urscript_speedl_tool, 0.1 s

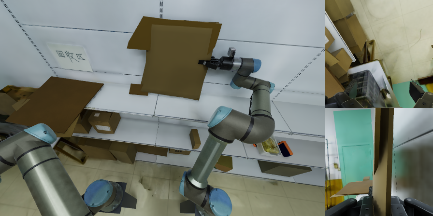R 237 364 680, -99 0 13, 13 9 99, 19. L -655 552 197, -41 88 23, -46 2 -89, 87. Camera 1184, 2 76 65, 100 -3 0

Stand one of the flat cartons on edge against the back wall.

speedl(in_tool([-0.009, 0.004, -0.003, 0.00, 0.00, 0.00]), a=5) # right
rq_move(255) # right
speedl(in_tool([0.000, 0.000, 0.000, 0.00, 0.00, 0.00]), a=5) # left
rq_move(1) # left
